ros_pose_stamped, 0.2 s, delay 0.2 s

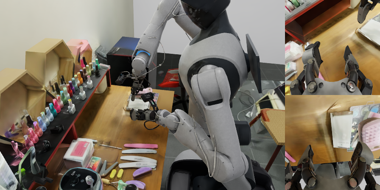R 381 -73 124, 18 -5 -98, -6 -100 4, 98. L 335 97 136, 91 -33 -26, -40 -86 -31, 56. Camera 88 950 890, 19 -79 -58, -97 -23 0
right_pose: {position: {x: 0.3815, y: -0.0726, z: 0.1238}, orientation: {x: 0.995, y: -0.030, z: 0.090, w: 0.022}}
right_gripper: {position: 0.0982}
left_pose: {position: {x: 0.3347, y: 0.0969, z: 0.1360}, orientation: {x: 0.748, y: -0.262, z: 0.609, w: 0.008}}
left_gripper: {position: 0.0557}

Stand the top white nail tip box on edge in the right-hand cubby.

right_pose: {position: {x: 0.3741, y: -0.0874, z: 0.1233}, orientation: {x: 0.995, y: -0.007, z: 0.089, w: 0.042}}
right_gripper: {position: 0.0999}
left_pose: {position: {x: 0.3348, y: 0.0971, z: 0.1360}, orientation: {x: 0.748, y: -0.262, z: 0.609, w: 0.009}}
left_gripper: {position: 0.0554}
